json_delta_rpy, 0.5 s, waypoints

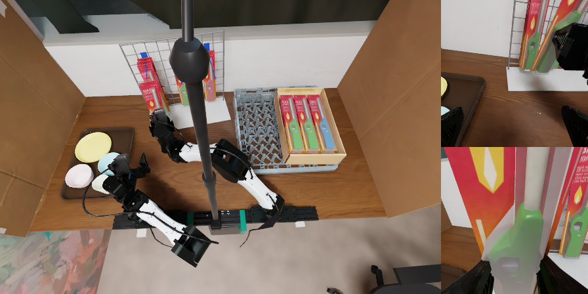R 417 245 230, 95 32 -1, 32 -95 -7, 36. L 223 337 200, 99 6 -13, 7 -99 12, 91. Camera -186 -19 976, 49 -1 -87, -4 -100 -1

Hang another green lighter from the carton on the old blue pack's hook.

{"right": {"position": {"x": -9.5, "y": 2.2, "z": -51.1}, "rotation": {"roll": -5.6, "pitch": 5.4, "yaw": 0.2}, "grip": 0.00}, "left": {"position": {"x": 0.0, "y": -0.2, "z": -0.3}, "rotation": {"roll": 0.0, "pitch": 0.1, "yaw": -0.1}}}
